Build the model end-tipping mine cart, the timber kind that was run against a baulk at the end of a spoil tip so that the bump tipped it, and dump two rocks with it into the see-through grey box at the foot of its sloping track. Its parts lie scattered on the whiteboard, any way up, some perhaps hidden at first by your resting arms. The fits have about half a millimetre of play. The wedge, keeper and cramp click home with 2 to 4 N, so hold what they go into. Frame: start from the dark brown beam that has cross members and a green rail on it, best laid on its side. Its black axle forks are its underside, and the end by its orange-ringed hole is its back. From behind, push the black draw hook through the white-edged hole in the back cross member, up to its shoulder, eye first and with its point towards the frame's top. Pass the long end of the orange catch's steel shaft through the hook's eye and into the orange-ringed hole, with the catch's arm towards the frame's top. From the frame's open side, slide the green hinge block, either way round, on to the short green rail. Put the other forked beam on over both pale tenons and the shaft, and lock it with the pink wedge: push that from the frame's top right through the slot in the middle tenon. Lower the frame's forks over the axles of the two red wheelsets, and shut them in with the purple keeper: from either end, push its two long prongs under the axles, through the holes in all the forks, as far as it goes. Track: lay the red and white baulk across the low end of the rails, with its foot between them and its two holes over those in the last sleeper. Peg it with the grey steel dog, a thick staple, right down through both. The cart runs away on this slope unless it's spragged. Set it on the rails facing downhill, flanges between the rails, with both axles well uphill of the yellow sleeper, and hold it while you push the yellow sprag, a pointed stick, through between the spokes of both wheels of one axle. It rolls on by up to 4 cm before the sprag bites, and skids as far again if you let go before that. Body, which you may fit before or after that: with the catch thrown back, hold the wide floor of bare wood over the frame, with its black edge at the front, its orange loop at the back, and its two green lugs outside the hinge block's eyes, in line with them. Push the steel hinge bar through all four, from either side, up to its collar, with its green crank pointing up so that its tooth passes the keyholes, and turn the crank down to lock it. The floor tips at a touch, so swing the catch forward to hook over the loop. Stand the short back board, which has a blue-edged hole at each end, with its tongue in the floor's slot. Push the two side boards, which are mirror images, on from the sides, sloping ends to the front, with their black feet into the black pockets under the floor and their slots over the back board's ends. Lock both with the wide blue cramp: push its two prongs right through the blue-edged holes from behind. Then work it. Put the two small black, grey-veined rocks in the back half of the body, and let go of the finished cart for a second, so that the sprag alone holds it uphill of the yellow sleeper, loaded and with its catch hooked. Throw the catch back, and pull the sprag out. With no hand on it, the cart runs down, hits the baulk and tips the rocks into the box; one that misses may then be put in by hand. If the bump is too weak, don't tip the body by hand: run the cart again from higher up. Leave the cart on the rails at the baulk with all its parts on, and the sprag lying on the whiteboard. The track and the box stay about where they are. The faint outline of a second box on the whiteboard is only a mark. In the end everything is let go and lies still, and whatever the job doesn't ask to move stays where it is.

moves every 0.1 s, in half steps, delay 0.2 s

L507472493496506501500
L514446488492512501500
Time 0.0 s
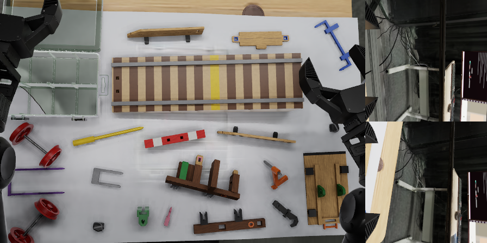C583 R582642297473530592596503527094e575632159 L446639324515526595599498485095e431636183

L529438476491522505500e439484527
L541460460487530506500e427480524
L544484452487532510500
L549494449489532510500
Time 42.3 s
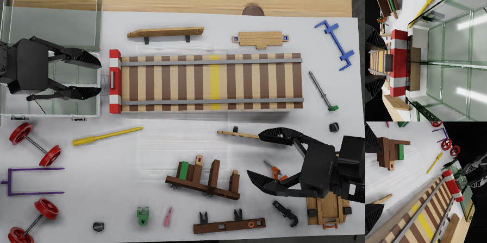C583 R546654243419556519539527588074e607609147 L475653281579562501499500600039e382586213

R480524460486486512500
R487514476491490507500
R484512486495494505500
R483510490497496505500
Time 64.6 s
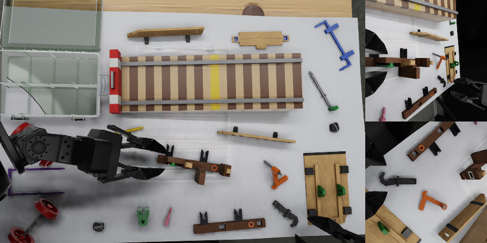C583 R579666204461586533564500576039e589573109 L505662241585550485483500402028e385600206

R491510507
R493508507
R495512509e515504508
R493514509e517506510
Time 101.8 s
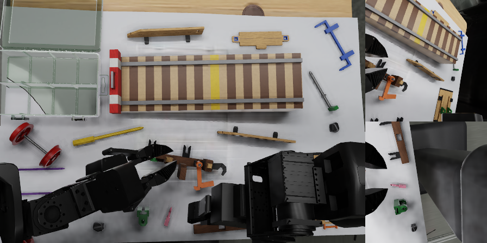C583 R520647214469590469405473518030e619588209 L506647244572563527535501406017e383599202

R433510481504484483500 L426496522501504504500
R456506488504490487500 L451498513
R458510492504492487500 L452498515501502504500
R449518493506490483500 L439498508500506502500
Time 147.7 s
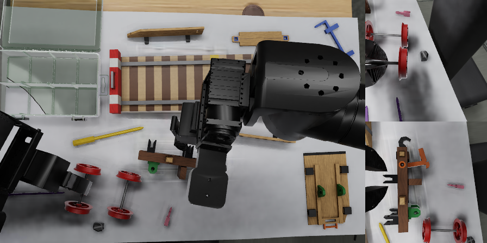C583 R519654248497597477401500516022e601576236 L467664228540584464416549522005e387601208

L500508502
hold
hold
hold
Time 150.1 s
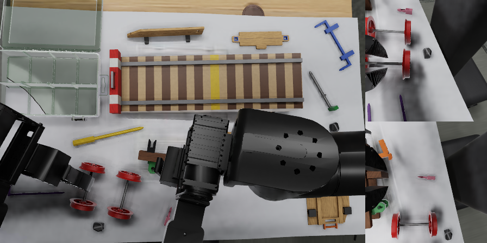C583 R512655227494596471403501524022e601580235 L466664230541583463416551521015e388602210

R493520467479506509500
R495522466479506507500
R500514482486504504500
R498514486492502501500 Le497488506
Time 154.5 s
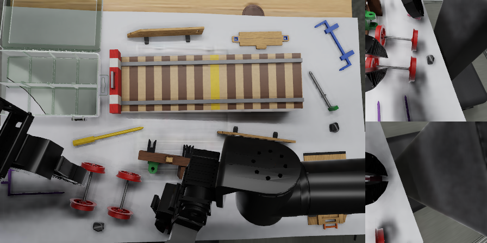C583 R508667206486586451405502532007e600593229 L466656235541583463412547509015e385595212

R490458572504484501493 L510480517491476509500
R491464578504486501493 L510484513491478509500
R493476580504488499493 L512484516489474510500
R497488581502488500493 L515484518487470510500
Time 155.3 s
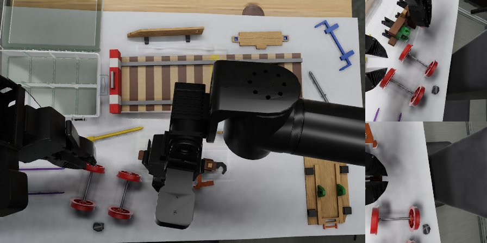C583 R507657227493587451401501516007e593587237 L472649243544584467412531463015e382590210

R497496505 L518490512487464506507
R497496505 L517492510487464506500
R497496505 L517494508486466504500
R496496503 L517494506488466502500
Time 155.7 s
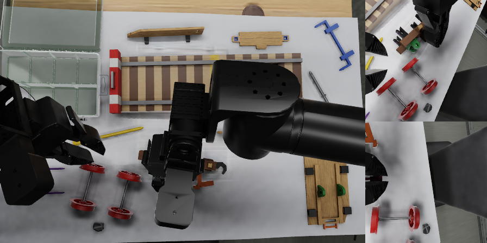C583 R507657228493587451401501516007e593587237 L475647246548583472424523439022e380589208

R498496502e501486506 L515498504488464500505
R498496502e501486506 L516498502486466500500
R501496504 L516502500484466498500
L518502498485466496500
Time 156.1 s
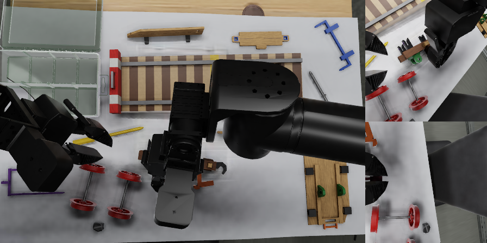C583 R507657228493587451401501516007e593586238 L478646248554581478443515419026e379588206

L515508494485466494500
L517510492485466492500
L518520487483468490500
L522524485484470488500
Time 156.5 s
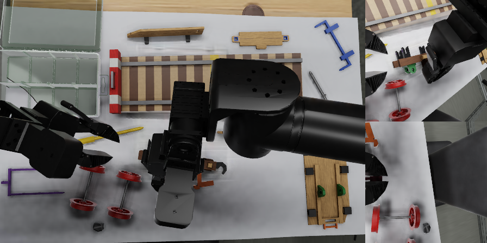C583 R507657228493587451401501516007e593586238 L482647248562577484467508406027e378589204

L514518488489482493500e502518482
L511514488494492497500e505520491
L515512494
L515516492498496498500
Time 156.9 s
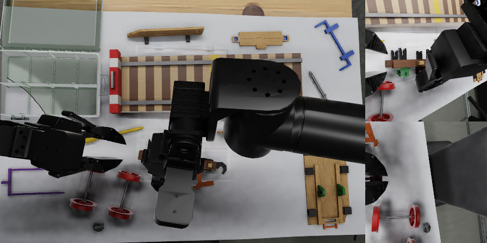C583 R507657228493587451401501516007e593586238 L486651246568572488481502402027e378592200

L513514494498496498500
L511512492495498497500
L513512494
Re501490504 L512514496498496498500
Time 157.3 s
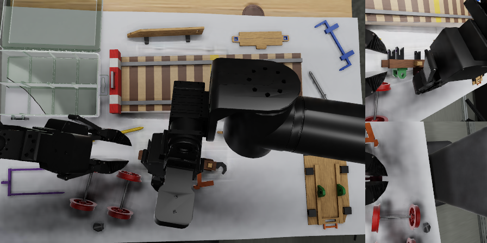C583 R507657228493587451401501516007e592585238 L488653245570571489483501401027e379594200

Re501490504 L509512495
L503506495
L503502495
hold
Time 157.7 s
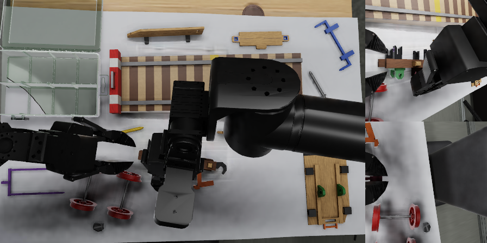C583 R507657228493587451401501515007e592584239 L489655245570571490485501401027e380595200

hold
L510510497
L516516496498500500500
L516518496
L512514498
L510512499
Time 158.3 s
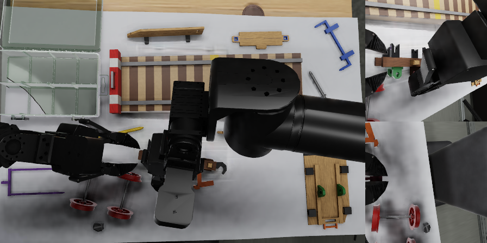C583 R507657228493587451401501515007e592584239 L492657244570571489484500401027e381597201

L508512499
L508514499
L506510499
L504508499
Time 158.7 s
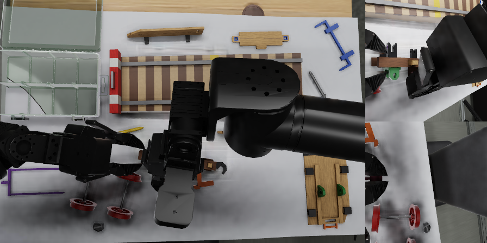C583 R507657228493587451401501515007e592584239 L494659243570570489484500401027e383599202

L504506499
L502506500498500500472
L500504500498500500472
L500502500498500500481
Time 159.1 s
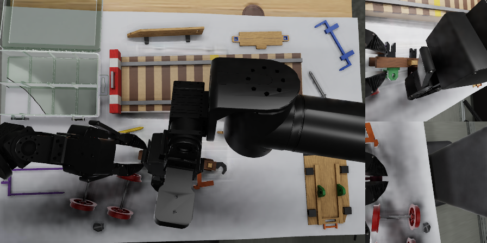C583 R507657228493587451401501515007e592584239 L495660243570570489485500401019e383600202

L500502500500500500483
L498502500500500500483
L498502500498500500483
hold
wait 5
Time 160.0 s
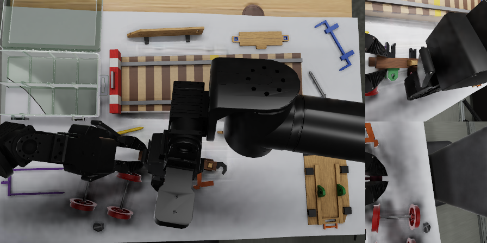C583 R507657228493587451401501515007e592584239 L495660243570570488484499401018e383600202

R500500502504500497493
R501498504506498497493
R501496504
R501498508
R501500506
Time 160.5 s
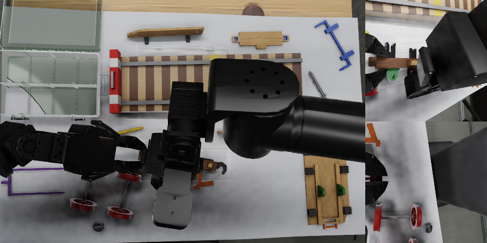C583 R507656229494588453401502515007e592584239 L495660243570570488484499401018e383600202

hold
hold
hold
hold
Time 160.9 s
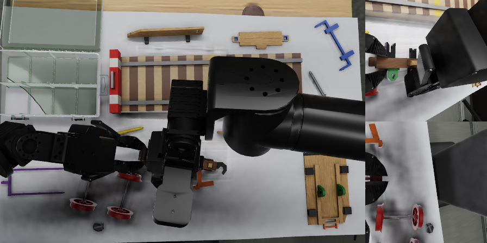C583 R507657229495588453401502515007e592584239 L495660243570570488484499401018e383600202

hold
R499500504
R499500508
R501500508
R501502508
R501502506
R501500506
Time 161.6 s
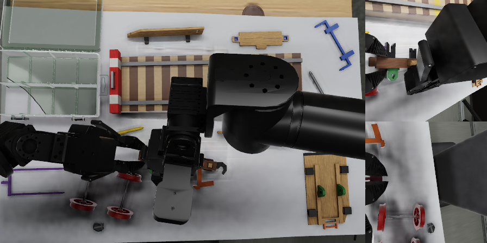C583 R507657231495588453401502514007e591584239 L495660243570570488484499401018e383600202

R501500504
hold
hold
hold
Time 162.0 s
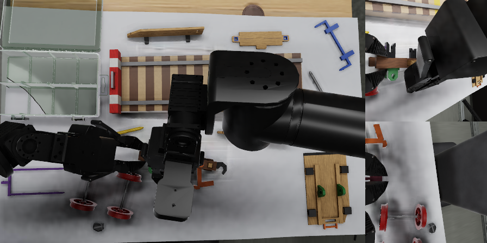C583 R507657231495588453401502514007e591584239 L495660243570570488484499401018e383600202

hold
R500500502
R501500504
hold
R501498506
R503498510
R502498512
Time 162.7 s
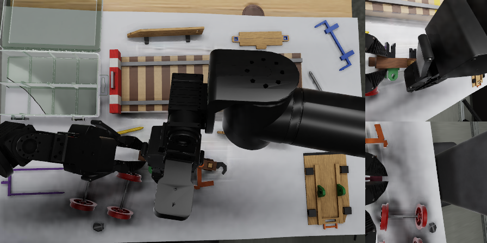C583 R507657232495588453401502515007e591584240 L495660243570570488484499401018e383600202

R501500510
R502500512
R501498510
R502498514
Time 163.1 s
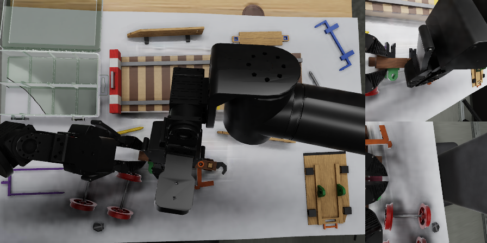C583 R508657234495588453401502514007e591583240 L495660243570570488484499401018e383600202

R502500516e497488506
R501500508e497488506
hold
hold
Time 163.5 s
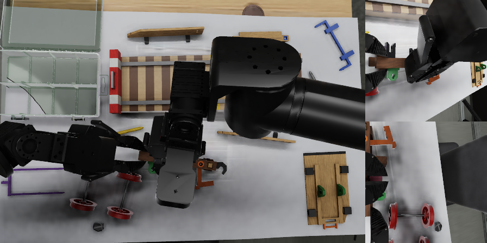C583 R508657236495588453401502514007e590583240 L495660244570570488484499401018e383600202

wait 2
R500500502500500500514 L500500500500500500514
R500500502500500500508 L500500500500500500508
R501488508500500500506 L492492501500500500506
R501476510 L486476502
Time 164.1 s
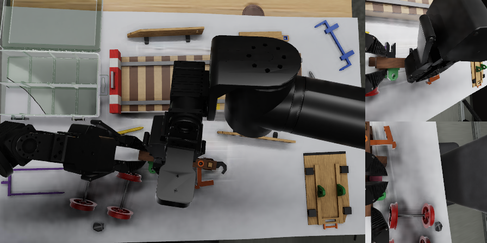C583 R508657236495588453401502515013e590582241 L494661244570571488485499401024e383600202

R500470514 L482470504
R502472514 L483468506
R515466522499512506500 L484450502506506503500
R526460529496522513500 L488430502509510507500
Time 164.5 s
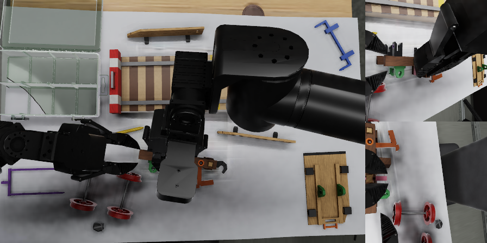C583 R508652239495588453401502514014e592579240 L490658244569571488485498401025e381597202

R541468533494530515500 L504428499512520513500
R549480532494532517500 L514438496515528518500
R559490530494532515500 L525450492516530516500
R560496528493532511500 L525462494514530514500
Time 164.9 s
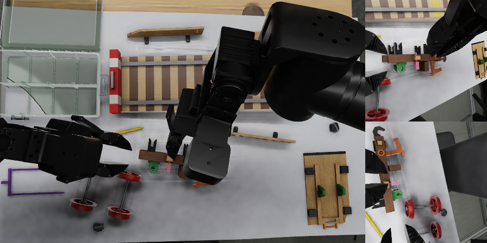C583 R516645246477585453406493534014e602577234 L488647243560579484473501404025e381593206

R545498520495524507500 L520476495509522509500
R547502516495520505500 L518482498509518507500
R555502519495524505500 L517484494507522509500
R566506525494528503500 L521482493509524509500
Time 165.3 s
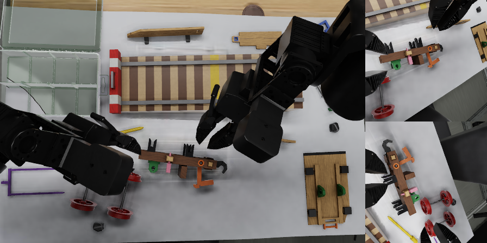C583 R526644251463582456414489550014e612575225 L491643243549585481458504409025e387592216

R566506521498522498500 L518486498509524507500
R567508521499520494500 L516488498507524507500
R567508521499520494500 L516490500507524507500
R542506512498512498500 L514492500506516503500
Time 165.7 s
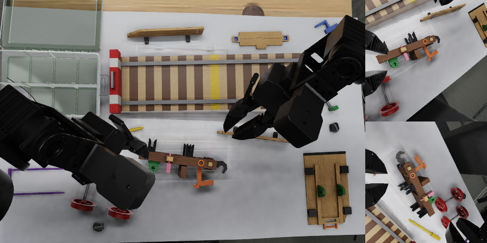C583 R540645256457582462424490564014e618574218 L494640241540589477443505418025e392591223

R542508508499510494500 L514492500506520503500
R556512508503512490500 L518492498509532507500
R541508504501510494500e513504476 L522492499511536509500
R510502499e503508492 L522494499511536507500
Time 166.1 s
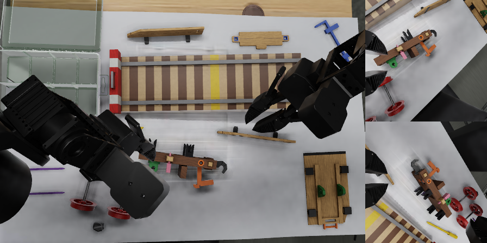C583 R551647260458584467430493571014e621573214 L497639241532591476430506429025e397589229

R497502494 L522496501511538507500
R497502496 L520500501509538507500
R497502496 L519502503509538505500
R497502496 L519502503511536505500
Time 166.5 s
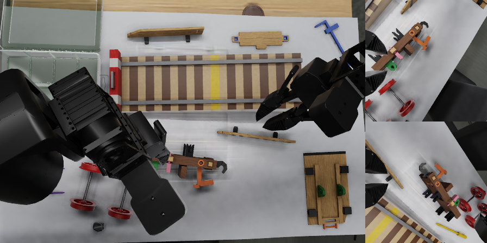C583 R552647260458585467431494572014e623573212 L501639241521595475413505450025e404586236

R497502496 L519504503511536505500
R497502496 L518504502511538505500
R499502496 L517508504511538505500e538468527
R499502496 L517510504511538505500e538462527
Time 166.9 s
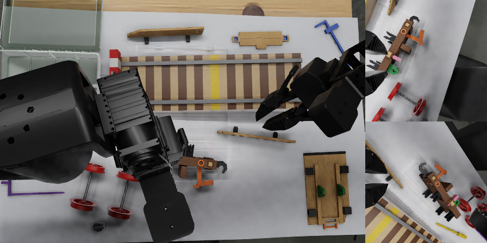C583 R552647260458585467431494572014e623573212 L504641241511597477403505475025e412584241

L513514508511536505500
L515516506511536505500
L510510503506522501500
L506508501504512501500e516478510
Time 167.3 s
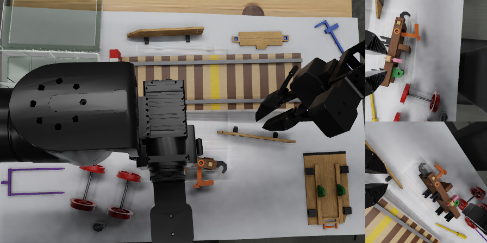C583 R552647260458584467431494572014e623573212 L507644242502598483400502501025e419579245

L504512501502510500500e512476511
L504512499504512501500
L504512499504512501500
L506510497502512500500
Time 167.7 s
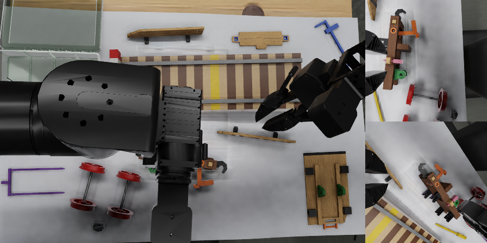C583 R552647260458584467431494572014e623573212 L507647243499599485400501508025e422577247

L506510499502510500500
L506506499502506500500
L506500497e505490503
L504498497e503488504
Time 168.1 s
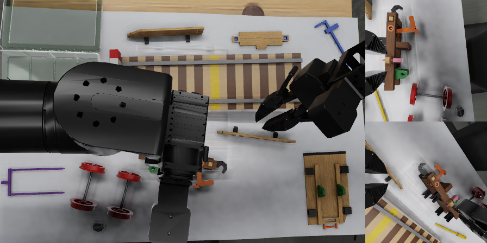C583 R552647260458584467431494572014e623573212 L507649243497599487401499514025e424577248

L504496497
L504496497
L504496497
L503496495
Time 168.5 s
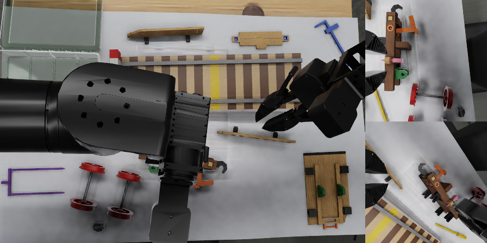C583 R552647260458584467431494572014e623573212 L507649243497599487401499514025e425576248

L503496495
L504496497
L504496497
L503496495
L503496495
L504496497
L505510495
L507522495
L507526493500504498500
L507514493
L505510493
L505510495
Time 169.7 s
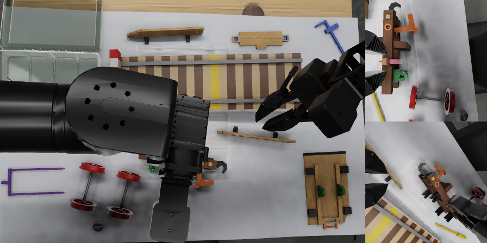C583 R552647260458584467431494572014e623573212 L508654243498599487401500515025e425578248

L503514494
L503512494
L503512494
L505508493
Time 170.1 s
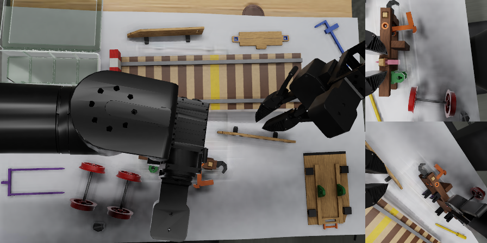C583 R552647260458584467431494572014e623573212 L508656243498599487401500515025e426579247

L505506493
L505502495500502498475
L504500497500502498475
L504498497500502498483
